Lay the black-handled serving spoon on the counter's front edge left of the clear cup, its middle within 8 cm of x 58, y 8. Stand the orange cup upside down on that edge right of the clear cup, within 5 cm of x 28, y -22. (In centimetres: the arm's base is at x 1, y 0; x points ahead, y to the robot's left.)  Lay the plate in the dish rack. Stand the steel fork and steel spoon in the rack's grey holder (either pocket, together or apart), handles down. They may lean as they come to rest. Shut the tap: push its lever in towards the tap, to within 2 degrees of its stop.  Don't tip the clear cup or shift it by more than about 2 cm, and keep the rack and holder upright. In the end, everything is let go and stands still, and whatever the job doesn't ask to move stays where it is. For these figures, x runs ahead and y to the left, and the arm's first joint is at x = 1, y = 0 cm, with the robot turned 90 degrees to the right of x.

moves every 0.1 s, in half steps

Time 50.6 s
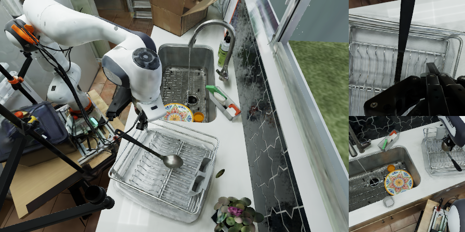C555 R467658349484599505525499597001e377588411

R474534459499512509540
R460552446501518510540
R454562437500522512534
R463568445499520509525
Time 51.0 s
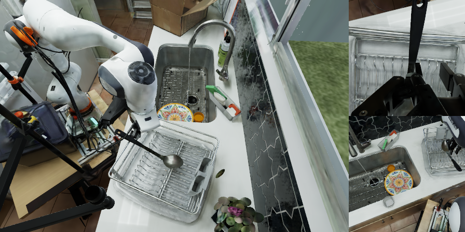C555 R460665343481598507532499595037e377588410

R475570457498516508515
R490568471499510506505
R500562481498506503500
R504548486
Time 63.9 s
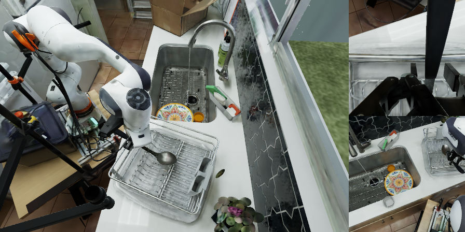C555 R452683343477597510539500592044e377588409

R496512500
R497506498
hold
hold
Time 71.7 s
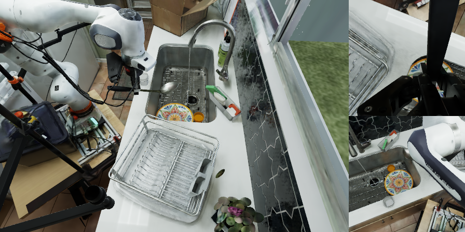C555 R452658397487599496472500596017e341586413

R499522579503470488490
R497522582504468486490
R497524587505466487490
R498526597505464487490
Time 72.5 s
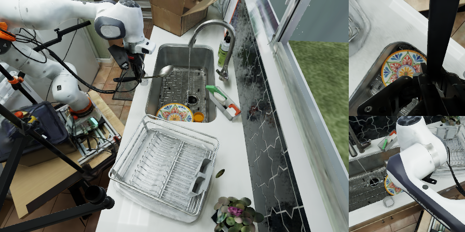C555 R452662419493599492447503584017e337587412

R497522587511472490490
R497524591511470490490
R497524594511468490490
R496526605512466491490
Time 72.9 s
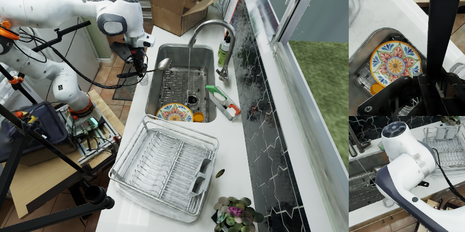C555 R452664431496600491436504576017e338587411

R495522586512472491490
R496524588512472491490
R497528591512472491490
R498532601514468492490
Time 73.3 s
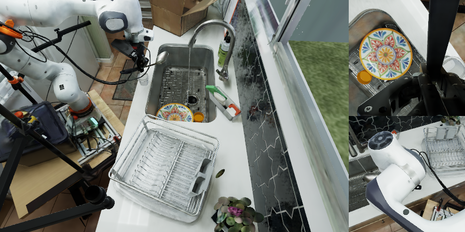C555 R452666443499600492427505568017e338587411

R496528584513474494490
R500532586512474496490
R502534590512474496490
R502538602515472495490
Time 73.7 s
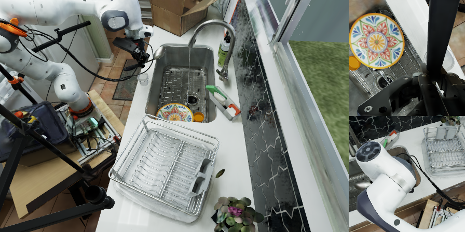C555 R451668454502600494419505559017e340587411

R501534584514476497490
R500536586514476497490
R500538589514476497490
R500542598516474496490
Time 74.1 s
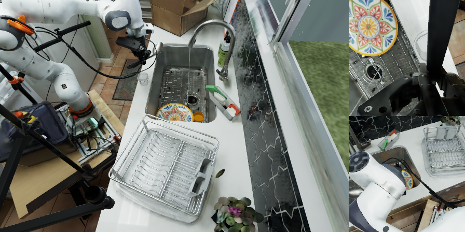C555 R452672466503600497413504549017e344586413

R498536581514478497490
R500540582514478497490
R500542586515478498490
R500544598518476497490
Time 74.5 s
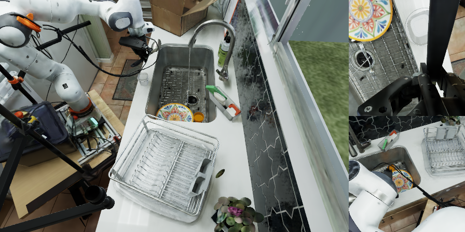C555 R451677477504600500409504541017e348585415

R499538579515482498490
R499540579515482498490
R501542584515480498490
R500544593517478499490
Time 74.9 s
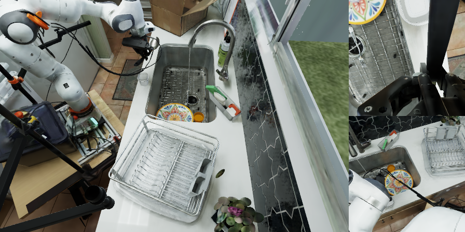C555 R451682488504600504405502532017e353585419

R499538579514482499490
R503538581514482499490
R506538587517482499490
R508540596518480497490
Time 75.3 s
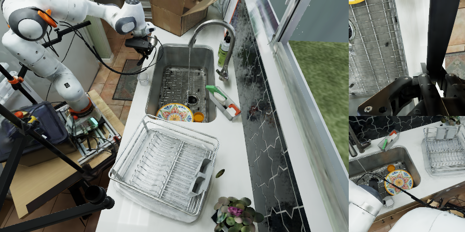C555 R450688499503600509403501524017e358585423

R506544599517480499490
R507548602517478499490
R508536580514484499490
R508536568513486498490
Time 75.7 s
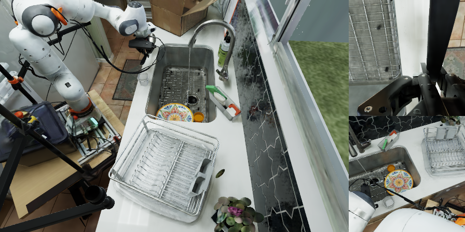C555 R450695511502599513401500515017e365585429

R510536562513488498490
R508542553513490498490
R507546546513492498490
R507542535511494497490
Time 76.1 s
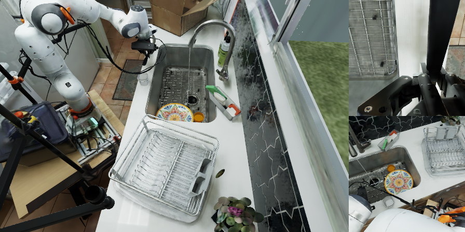C555 R450701517501599516401499510017e369587434

R506538525509496496490
R506532517509498496490
R503526514509498496490
R503522511508498498490
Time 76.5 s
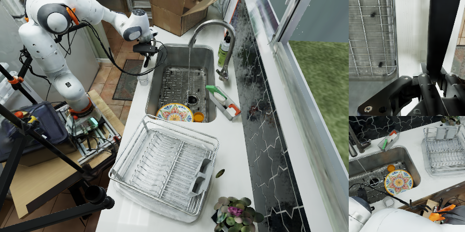C555 R451706518500599516400499509017e372588437

R501520510508500498490
R500518507508500498490
R500518507508500495490
R500520507508500495490
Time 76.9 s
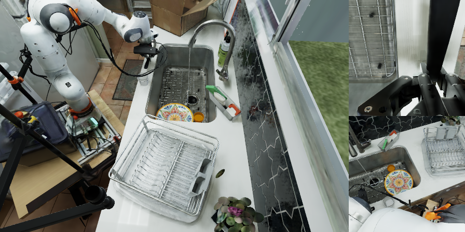C555 R451709519500599516400499509017e373588438

R499514506508500495490
R497510505508500495490
R498506503508500495490
R498502503508500495490
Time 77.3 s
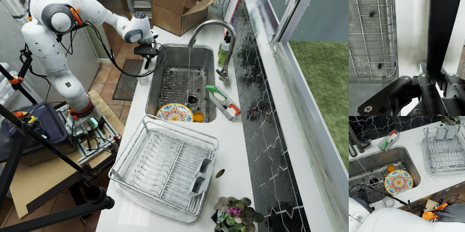C555 R452710519500599516400499509017e374589439

R496502502507500497490
R496502502507500497490
R496502502507500497490
R496502502507500497490
R496502502507500497490
R497502501507498497490
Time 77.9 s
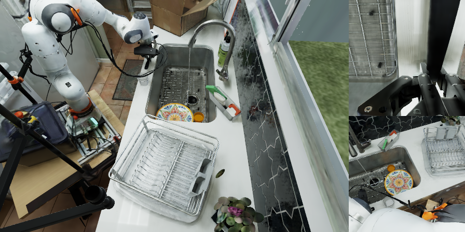C555 R451710520501598518400499509017e374589439

hold
R498498496
R498498496
R496498495
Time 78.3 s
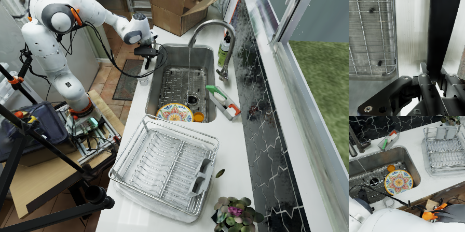C555 R452711520501598519400500509017e374589439

R496498495
R496498495
R496498495500500500528
R496498495500500500528
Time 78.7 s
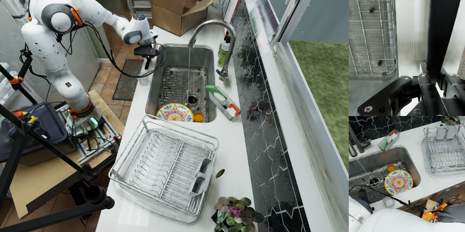C555 R452711520502598519400500509022e374588439

R496498495500500500527
R497498493500502500518
R499496495500502500508
R499496495
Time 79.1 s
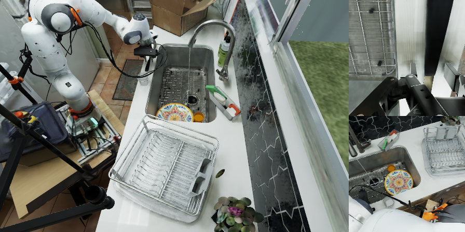C555 R451711520502598519400500509044e374588439

R498496496
R498498496
R498498496
R499498497
R499496497
R499496497
R499496497
R499498497
R499498497
R499498497
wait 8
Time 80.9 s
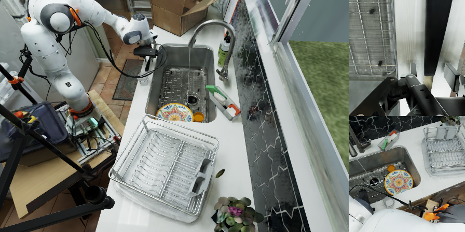C555 R451710519502598519400500509044e373588438

R499466497
R502434497
R521424466502512501540
R539424435502524501540
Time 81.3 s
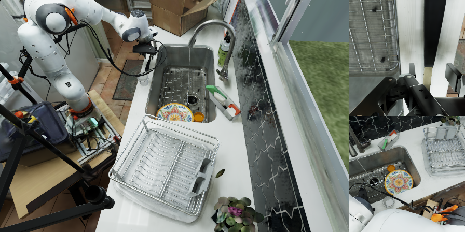C555 R453703518503598521401501513053e370587435

R562448397500538500540
R574470369500546500530
R577488355498550499520
R578494353498550499510
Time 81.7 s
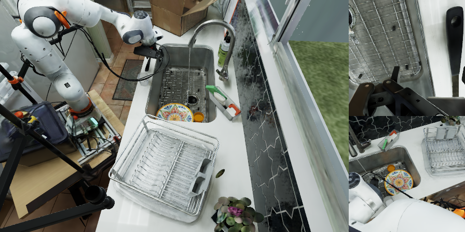C555 R464698501508597523407499537087e367586429

R581494357499552497500
R585494362500552496500
R587498366499552495500
R588500368500550493500
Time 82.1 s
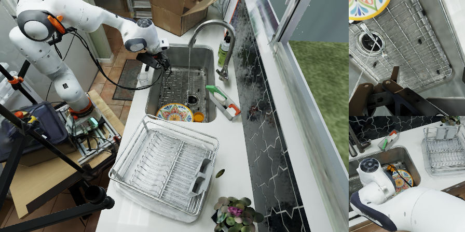C555 R476696480515596522421498561088e367585425

R588512376500550493500
R589522383500548493500
R592540392498548492500
R596554401498546492500
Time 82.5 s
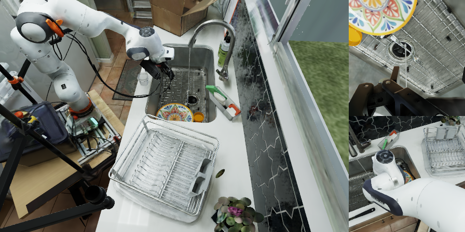C555 R488698462524595519440499580088e370586424

R599570412498544492500
R602582419498544492500
R607594431499542490500
R612604437500542488500
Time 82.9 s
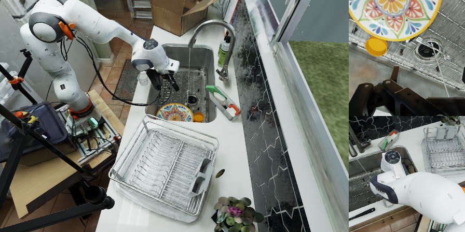C555 R499708450533594514460501592088e380589428

R614612442500540488500
R614616445500540488500
R611614450500536488500
R608610455502534489500
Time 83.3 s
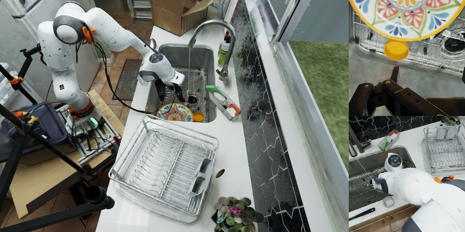C555 R512722440541591507480502598088e395596434

R599600463502530489500
R590592466503526490500
R582582472502524492500
R574574477502520492500
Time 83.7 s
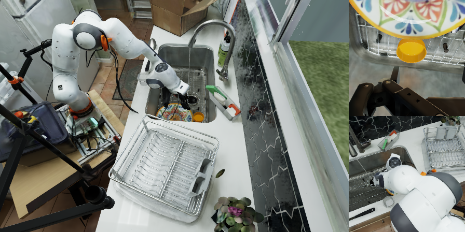C555 R521733434545589501494502600088e408605437

R567566482502518492500
R560560485503516495500
R555556486503514495500
R550552486503512495500
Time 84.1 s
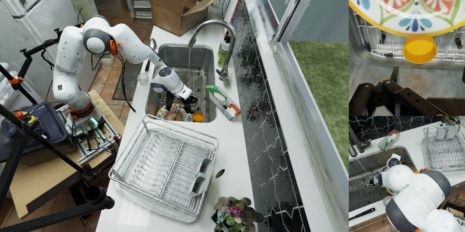C555 R527739431548588498503501600088e414611438

R540542491502508497500
R530534497
R522526502
R520520502
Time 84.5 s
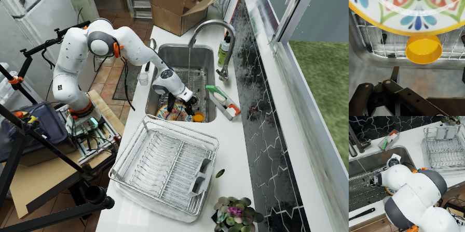C555 R529741430548587497506501600088e416614439

R517518503
R515518502
R515520502
R515520502
R515520502
R513520501
R513522501
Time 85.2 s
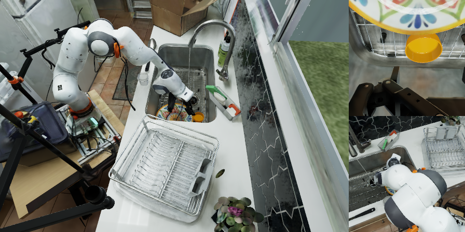C555 R530741430549587497506500600088e417614439

R513520501
R511518502
R510514503
R510514503
R510512503
R510512503
R508514502
R508514502
R508514502
R508514502
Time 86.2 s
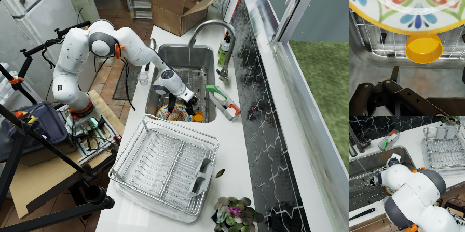C555 R530742430549587497506500600088e417615439

R508514502
R509512501
R507508500
R504504500
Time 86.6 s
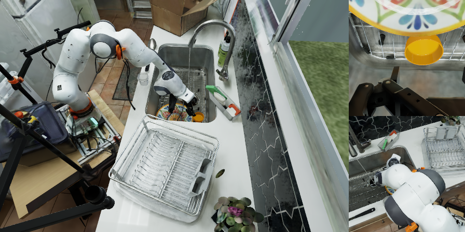C555 R531744430548587497506500600088e418616438

hold
hold
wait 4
R516520496499498490500
R535540493498498480500
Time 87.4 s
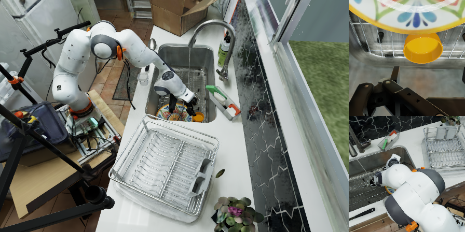C555 R533744431551586497506500600088e420618437

R547560488498498473500
R552572482498500473500
R542556488498498480500
R542550492499498483500
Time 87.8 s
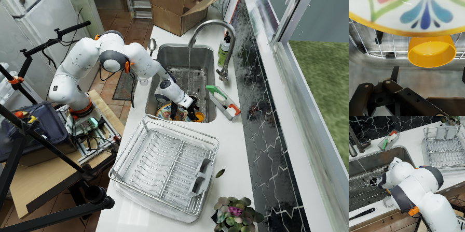C555 R538753428561579496507500600088e427627430

R539540500498496485500
R534528506498496487500
R526530506499496490500
R521528508499496490500
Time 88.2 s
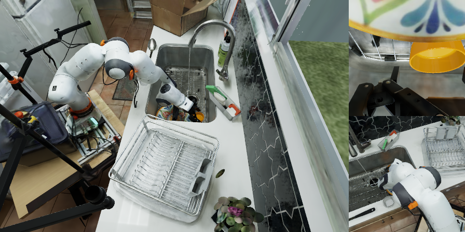C555 R541757428566575495507500600088e431635428

R518528506500496493500
R515524506500496493500
R512522507500496496500
R510524506500498496500
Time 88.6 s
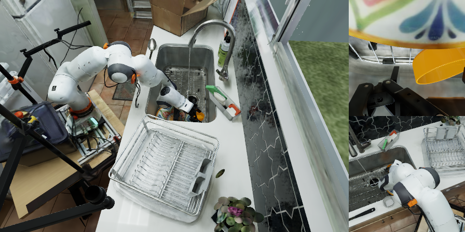C555 R543760427568573495507501600088e433639427

R510524506
R509524508500498496500
R508518510
R506512510
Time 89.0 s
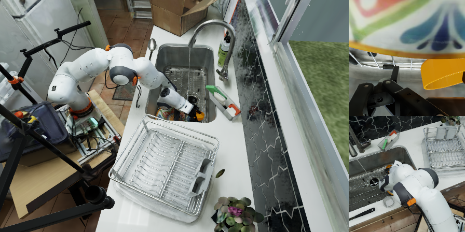C555 R544763427569572494507501600088e434642427

R506506510
R504502512
R503502511
R503502511
R503502511
R503502511
R503504511
R500504512
R500504512
R500504512
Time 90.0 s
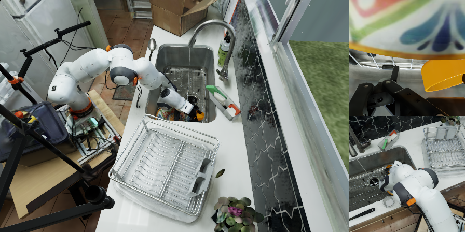C555 R544763427569572494507501600088e434643427

R500504512
R500504512
R500504507
R500502504
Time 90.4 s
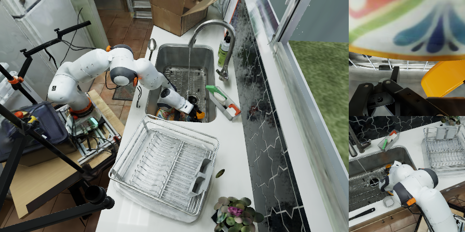C555 R544764428570572496506500600088e434643427

hold
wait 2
R500486500
R499472502
R499460502
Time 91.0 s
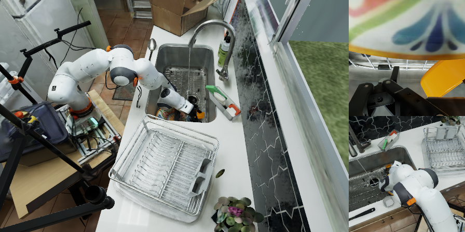C555 R545763429570571496506500600088e434643427

R498448503
R495444504
R488444504
R482460503500500507500
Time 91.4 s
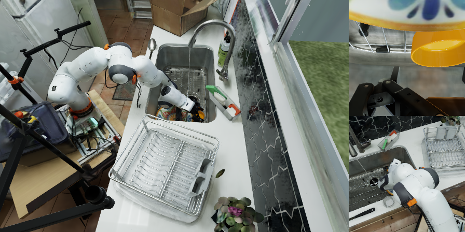C555 R547756429572569496506500600088e433640427

R476474502500500507500
R475488499499500509500
R475494499499500509500
R478494498499500509500
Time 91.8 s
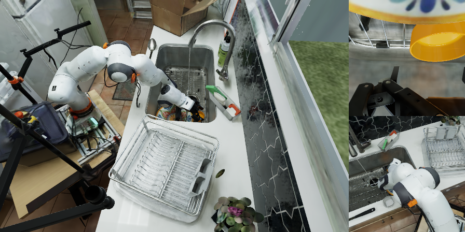C555 R547755430572569496505500600088e432638427

R479494499499500509500
R480492498500500507500
R480492498500500507500
R480492498500500507500
R482492499500500507500
R482492499500500507500
R482492499500500507500
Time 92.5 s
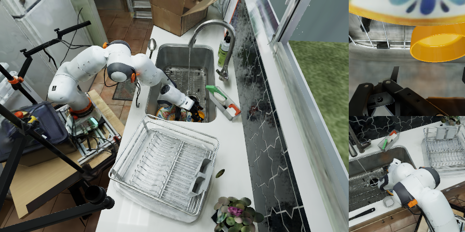C555 R546754430572569496505500600088e432638427

R485494498500500507500
R487496499500500507500
R487496499500500507500
R487496499500500507500
R487496499500500507500
R488496500500500507500
R488496500500500507500
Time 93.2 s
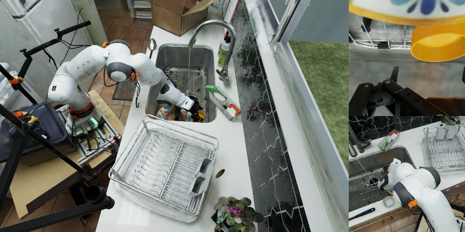C555 R546754429572570496505500600088e432637427

R488496500500500507500
R488496500500500507500
R488496500500500507500
R488496500
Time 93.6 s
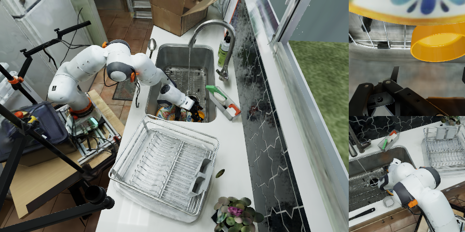C555 R546754429571570496505500600088e432637427

R488496500
R488496500
R484500507
R483504513
R486514515
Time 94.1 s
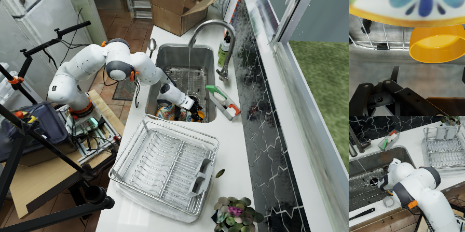C555 R545754430570571497505500600088e431636428

R489526510
R495532504
R499536497
R505536496
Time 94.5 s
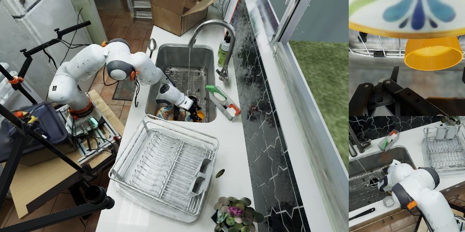C555 R543757432569572497504500600088e432636428

R507530497
R513528498
R516526500
R519528500e512538514
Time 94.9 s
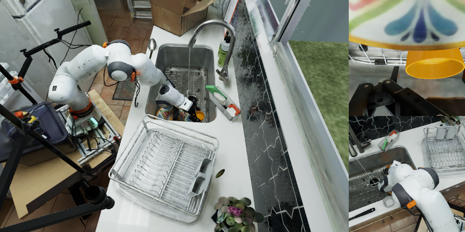C555 R542760431568573497505500600088e432638429

R519528500e511540516
R518524501
R519520504
R519514504
